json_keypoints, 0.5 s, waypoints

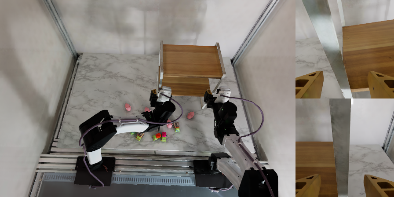R 345 -297 221, 99 -1 -15, -1 -100 1, 49. L 343 -20 200, 98 -2 -21, -5 -99 -14, 49. Camera -127 47 978, 48 0 -88, 3 -100 2
{"right": {"points": [225.9, -295.7, 239.1, 345.0, -262.6, 220.8, 344.1, -331.9, 221.5]}, "left": {"points": [225.4, -17.7, 224.3, 341.2, -54.0, 194.6, 344.5, 14.3, 204.5]}}

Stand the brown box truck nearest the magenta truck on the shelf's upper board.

{"right": {"points": [167.8, -289.7, 217.1, 285.6, -259.7, 188.0, 282.4, -329.3, 186.7]}, "left": {"points": [182.4, 4.7, 226.6, 298.5, -34.1, 201.1, 301.0, 36.2, 202.6]}}
